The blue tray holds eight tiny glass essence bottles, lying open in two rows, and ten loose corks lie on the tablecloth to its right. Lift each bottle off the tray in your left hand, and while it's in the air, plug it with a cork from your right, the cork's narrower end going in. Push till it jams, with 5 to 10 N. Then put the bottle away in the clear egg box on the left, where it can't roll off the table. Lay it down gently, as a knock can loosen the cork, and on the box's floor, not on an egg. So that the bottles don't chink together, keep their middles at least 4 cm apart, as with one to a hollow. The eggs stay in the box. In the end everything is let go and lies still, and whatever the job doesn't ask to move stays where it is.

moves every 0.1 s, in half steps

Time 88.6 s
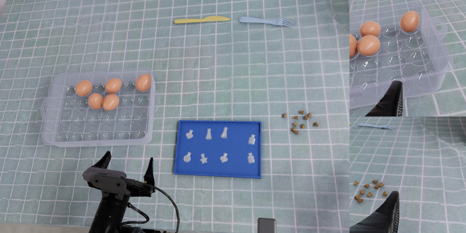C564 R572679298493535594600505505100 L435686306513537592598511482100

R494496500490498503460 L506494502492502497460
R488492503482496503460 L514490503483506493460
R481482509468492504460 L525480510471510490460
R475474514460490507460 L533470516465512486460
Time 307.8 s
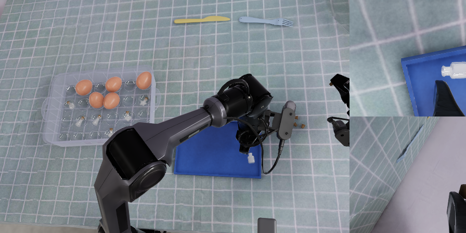C564 R553679341459535584450414512007 L507706322500600501467501405035

L494514500496516504500
L496514500496506504500
L496514500
L494514500
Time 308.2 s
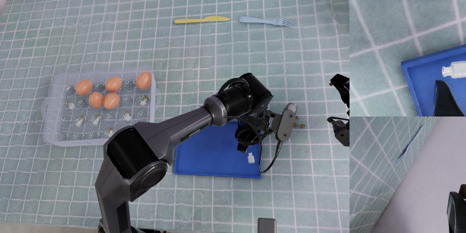C564 R553679341459535584450414512007 L507706322499600501462500407035

L494514498
L494514498
L496512500
L496508500
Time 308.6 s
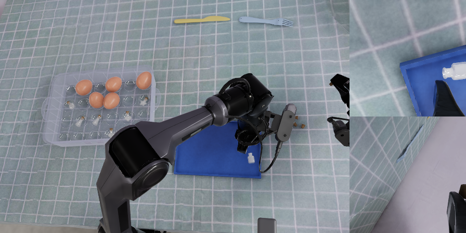C564 R553679341459535584450414512007 L506708322498600500462499407035

L498504500
hold
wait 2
L502502498500492500500
L504504498500482498500
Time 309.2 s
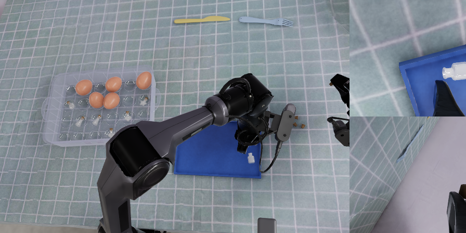C564 R553679341459535584450414512007 L506708322498600499465498407035

L506508496500476498500
L506508496500474498500
L506518496500482500500
L504524496500490500500
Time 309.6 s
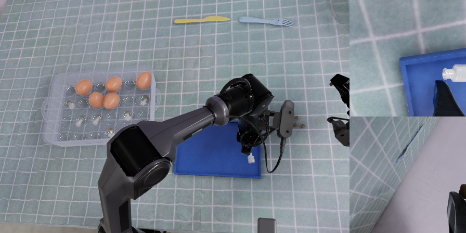C564 R553679341459535584450414512007 L506709321497600498476498403035

L504528496
L504526496
L504522498
L504516498
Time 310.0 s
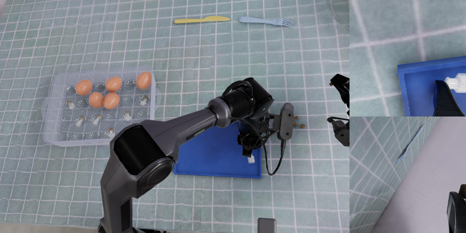C564 R553679341459535584450414512007 L506712321497600498477497403035

L502512500
L502508500
L502508500
L502506498
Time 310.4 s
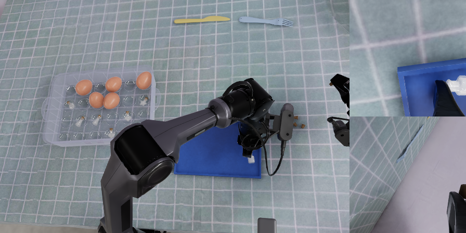C564 R553679341459535584450414512007 L506713321497600498477497403035

L502506498502500498495
L502504500502500500495
L500504498502502500492
L498504498500502500492
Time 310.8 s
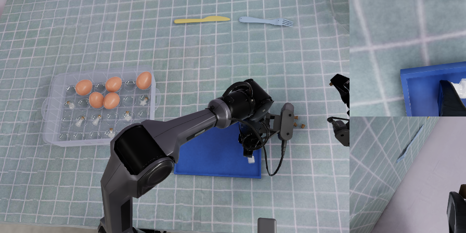C564 R553679341459535584450414512007 L507713321499600499478499402027

L498504496500502502492
L498502496500502502492
L496502496500502502495
L498504496498502502495
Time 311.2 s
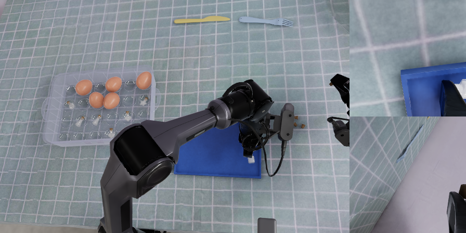C564 R553679341459535584450414512007 L507713321499600499478499403025

L498502496498500502506
L498502498
L500492498
L500482498
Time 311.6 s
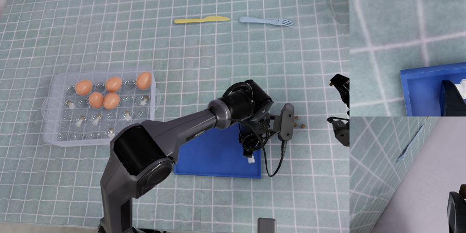C564 R553679341459535584450414512007 L507713321499600499477499403025

L500470498
L500456502
L504458506
L509462511504500494500
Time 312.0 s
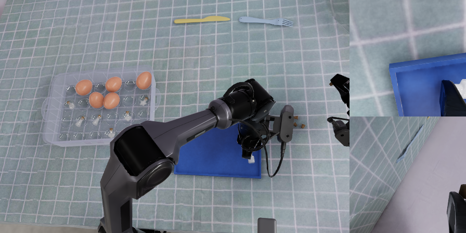C564 R553679341459535584450414512007 L506712320495600497477496403025

L509468511504498494500
L511470511506498494500
L511470511506498494500
L511470511503498492500
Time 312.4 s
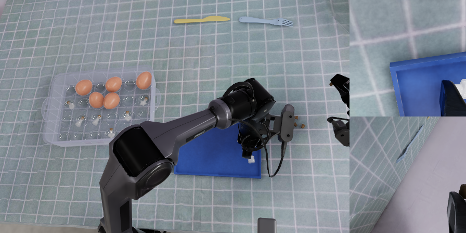C564 R553679341459535584450414512007 L506710320496600498477497403025

L509476511504498494500
L505486508
L500496504
hold
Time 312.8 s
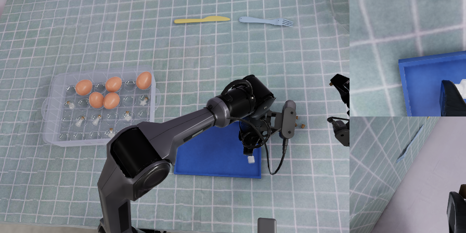C564 R553679341459535584450414512007 L507708321498600499477499403025

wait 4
L488502505500510500500
L479504512500518500500
L479506510500516500500
L482516507500514500500
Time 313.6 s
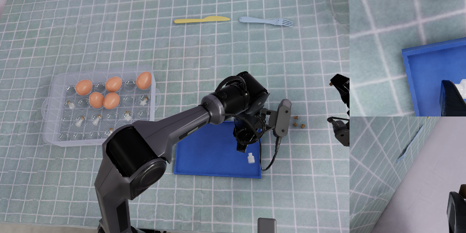C564 R553679341459535584450414512007 L504708323498600499471498404025

L486522503500512500500
L488522505500510500500
L492518505500508500500
L496518502
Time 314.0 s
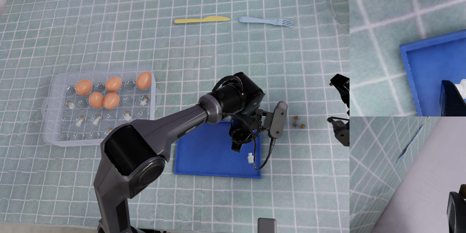C564 R553679341459535584450414512007 L502710323497600498467498406025

L498524500
L500524498
L500524500
L500524498
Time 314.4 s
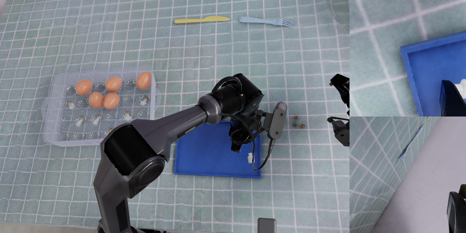C564 R553679341459535584450414512007 L502711323498600499467499406025

L500522498
L498522498
L498520498
L498520498
L498520496
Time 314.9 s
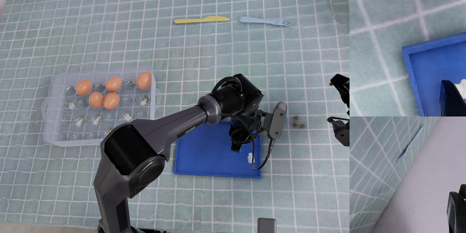C564 R553679341459535584450414512007 L502711324499600499467499406025

L498520496
L498516498
L500508500
hold
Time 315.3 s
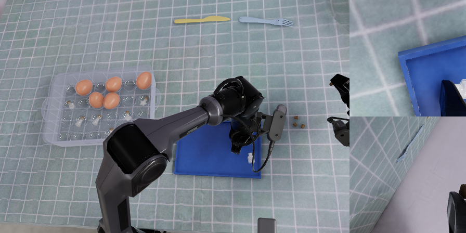C564 R553679341459535584450414512007 L502713323498600498466498406025

hold
hold
L500500500500502500514
L500500500500500500511
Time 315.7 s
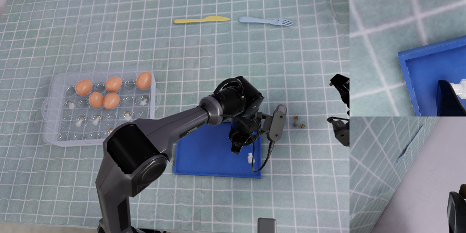C564 R553679341459535584450414512007 L502713323498600498466498406033

L500500500500500500505
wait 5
L500490500
L500480500
L500470500
L502462502
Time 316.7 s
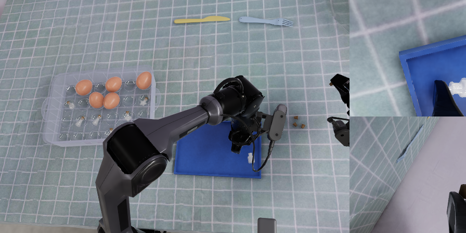C564 R553679341459535584450414512007 L502712323498600498466498406036

L500466500502490500495
L500472498504480498495
L502476496504466498492
L502480496506456498492
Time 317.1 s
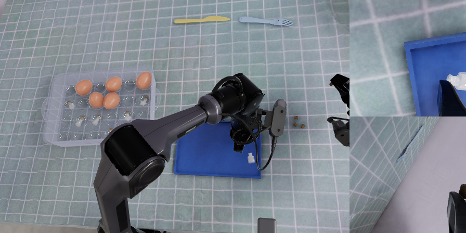C564 R553679341459535584450414512007 L503710323498600499478499403027

L500484496506452498495
L500488496506450498500
L500488496506450498500
L502486498508450495500
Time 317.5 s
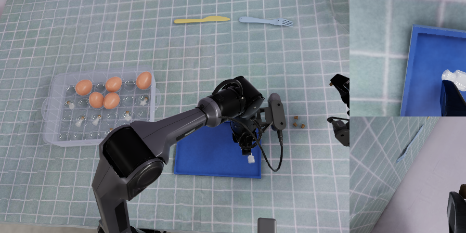C564 R553679341459535584450414512007 L502710322498600500506500400024

L502486498508450493500
L502486500508450493500
L502486500508450493500
L502486500508450493500
